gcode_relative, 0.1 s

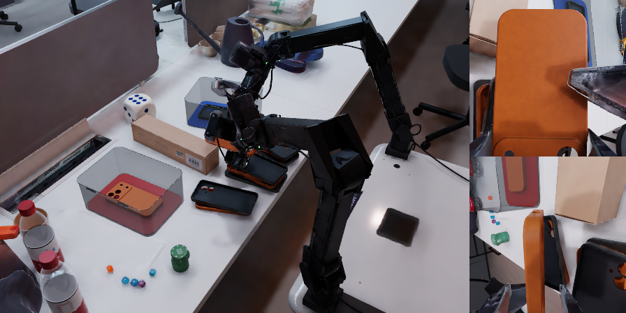R 397 26 160, 10 72 -69, 2 -69 -72, 40. L 351 57 145, 51 -58 -64, 5 -72 69, 75. Camera -120 866 853, 40 -66 -63, -85 -52 0

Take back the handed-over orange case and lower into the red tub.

T1 G91 G1 X-0.1 Y-1.6 Z1.8 A-0.1 B-0.1 C-0.3 S54.2
T2 G91 G1 X0.9 Y0.1 Z0.0 A0.2 B-0.3 C0.0 S61.5
